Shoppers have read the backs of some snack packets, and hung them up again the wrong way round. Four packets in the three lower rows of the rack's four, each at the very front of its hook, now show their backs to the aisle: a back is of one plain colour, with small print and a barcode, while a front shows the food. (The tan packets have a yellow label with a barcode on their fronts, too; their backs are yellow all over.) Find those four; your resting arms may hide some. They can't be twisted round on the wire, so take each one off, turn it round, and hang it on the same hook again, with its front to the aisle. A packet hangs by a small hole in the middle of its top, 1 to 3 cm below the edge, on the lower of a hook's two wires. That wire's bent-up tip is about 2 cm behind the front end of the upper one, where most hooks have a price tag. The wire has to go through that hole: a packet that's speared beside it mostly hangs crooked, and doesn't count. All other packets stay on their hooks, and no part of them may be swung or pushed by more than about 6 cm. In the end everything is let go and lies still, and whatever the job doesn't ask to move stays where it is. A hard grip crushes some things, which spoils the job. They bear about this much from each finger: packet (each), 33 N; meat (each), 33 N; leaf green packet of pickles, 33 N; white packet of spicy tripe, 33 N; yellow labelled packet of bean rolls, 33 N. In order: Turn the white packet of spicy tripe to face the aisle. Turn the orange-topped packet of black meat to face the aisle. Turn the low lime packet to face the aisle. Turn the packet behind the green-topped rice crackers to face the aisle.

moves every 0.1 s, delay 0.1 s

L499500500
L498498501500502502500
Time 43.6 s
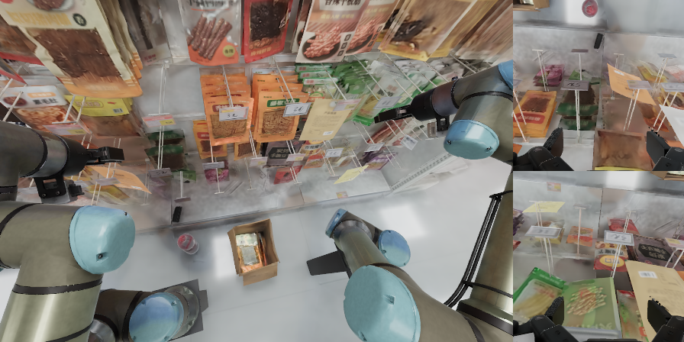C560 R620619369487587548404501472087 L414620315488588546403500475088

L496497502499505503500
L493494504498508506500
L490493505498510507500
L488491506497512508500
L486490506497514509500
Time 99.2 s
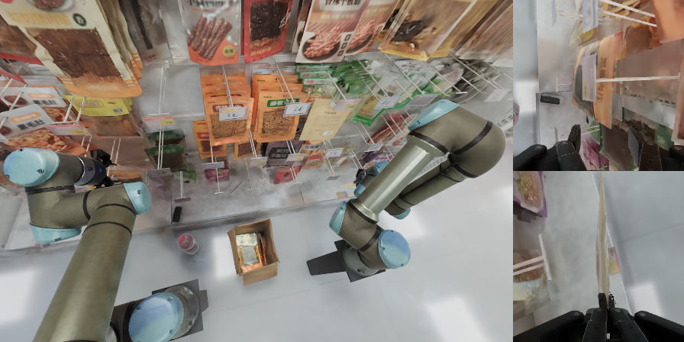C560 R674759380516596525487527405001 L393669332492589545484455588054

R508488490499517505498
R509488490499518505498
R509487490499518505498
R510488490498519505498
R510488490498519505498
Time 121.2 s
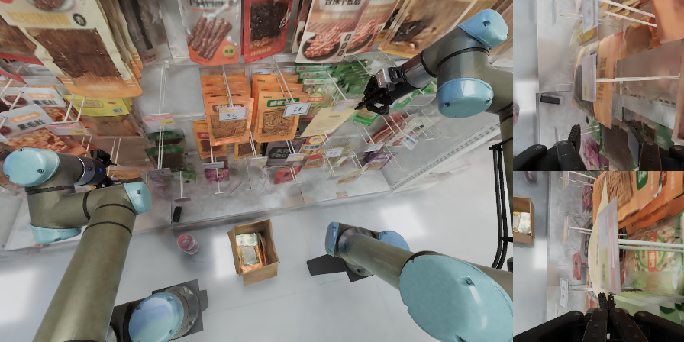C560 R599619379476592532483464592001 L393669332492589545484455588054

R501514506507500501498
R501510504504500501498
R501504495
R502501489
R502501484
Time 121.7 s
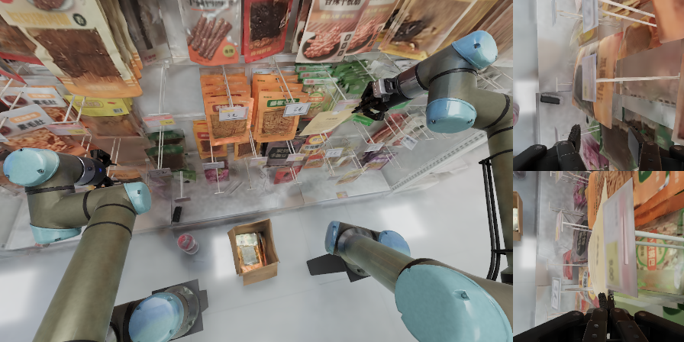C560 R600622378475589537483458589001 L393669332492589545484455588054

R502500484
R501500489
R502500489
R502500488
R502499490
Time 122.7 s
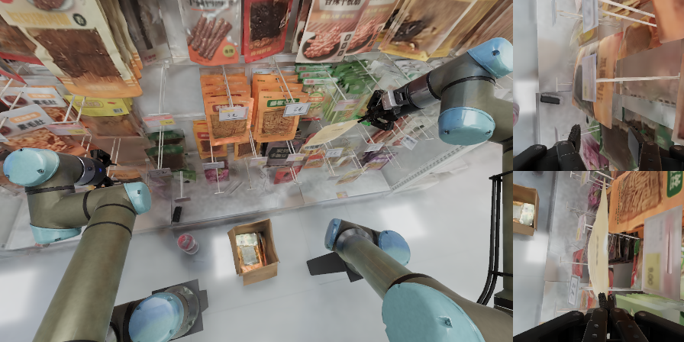C560 R601620367476591534470460587001 L393669332492589545484455588054

R497489487498482492498
R496492487498480491498
R495493487498479491499
R495495487499479492499
R494495488498479492499
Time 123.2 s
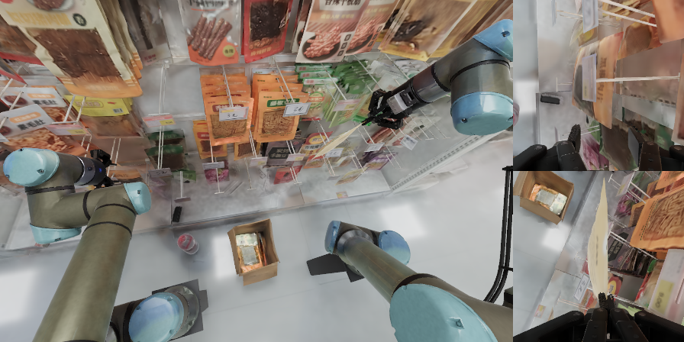C560 R599616361480595525440468574001 L393669332492589545484455588054

R494496489498479492499
R493496489498478492499
R493497489499478492499
R492497490498479492499
R492498491498479492499
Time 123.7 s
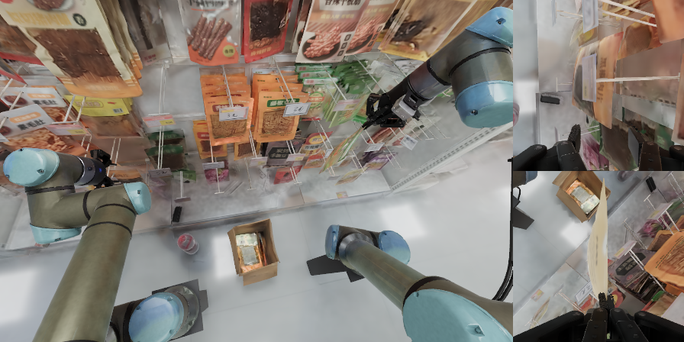C560 R597615355485598516416479550001 L393669332492589545484455588054

R491498492498479493499
R491498493499478493499
R490498494499478494499
R490499494499478494499
R490499494499478494499
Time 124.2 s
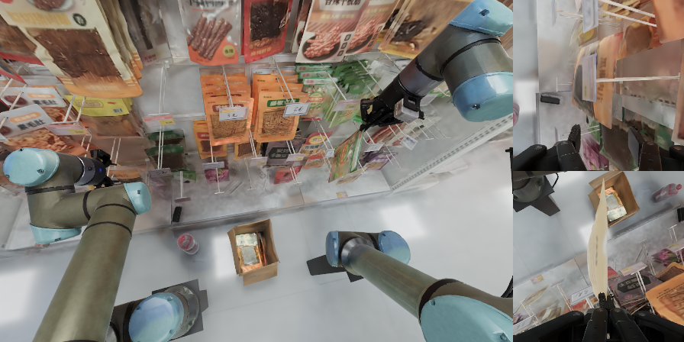C560 R593614352491599510402489519001 L393669332492589545484455588054

R489499495500478493499
R489499497500478494499
R489500498500478494499
R489499499501478494499
R489500498501478494499
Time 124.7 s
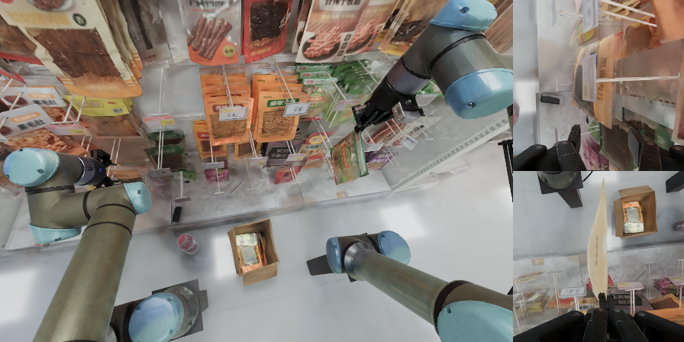C560 R588614350498600508401499484001 L393669332492589545484455588054

R489499499501478494499
R489500500501478494499
R488499502502478494499
R488500503503479495499
R488500503503479495499
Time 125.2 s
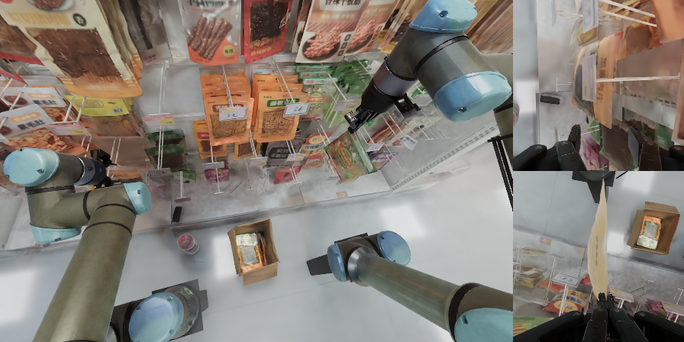C560 R583614350504599511413509452001 L393669332492589545484455588054

R488501503504478494499
R488501504504478494499
R489502506504478494499
R489501507503479494499
R489502508504479493499
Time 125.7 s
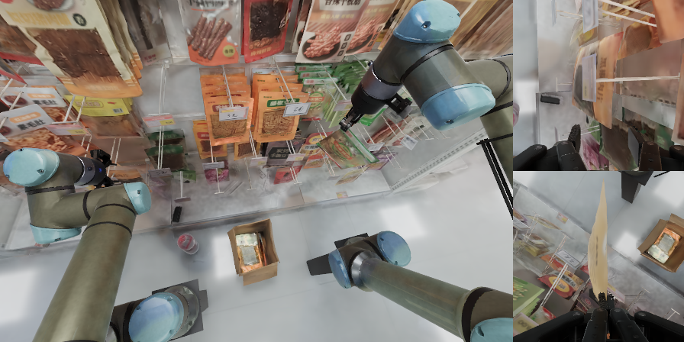C560 R578614352507598519435519427001 L393669332492589545484455588054

R490502508504479493499
R491502509504478493499
R491502510504478493499
R491503511505479493499
R491504511505479493499
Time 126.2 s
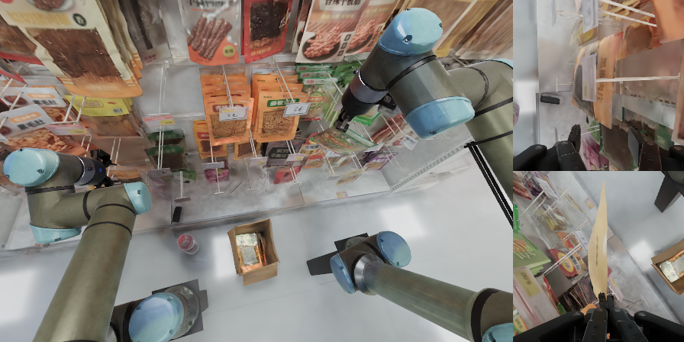C560 R574615356510595529465530411001 L393669332492589545484455588054

R492504512504479492499
R492504512504479492499
R493507513504481492499
R493509513505482493499
R495506508503488495499
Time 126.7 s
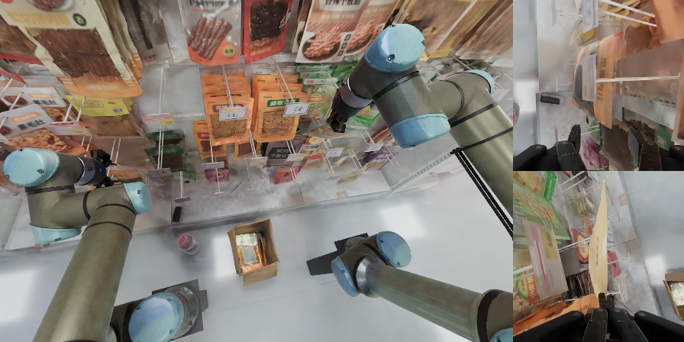C560 R570618361511592539498539408001 L393669332492589545484455588054

R496507508502490496499
R497507509502490496499
R497507509502492497499
R497505510502494497499
R497504512501495498499
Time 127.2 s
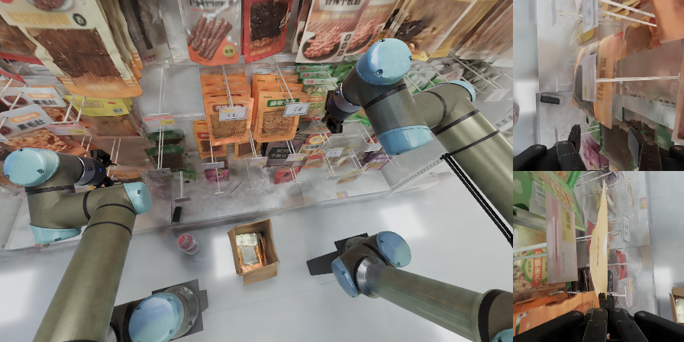C560 R569620364510590543512542410001 L393669332492589545484455588054

R496504516501496498499
R497502516
R498500511
R499499511
R498499510
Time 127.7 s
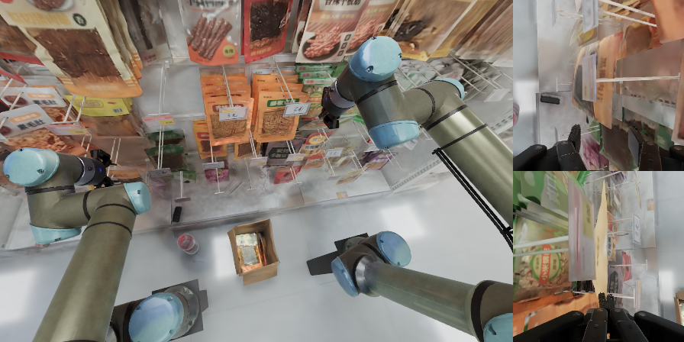C560 R568622370510589544516542411001 L393669332492589545484455588054

R497499512
R497496511499500500499
R498494512
R499489507497500500499
R500486501495500499499
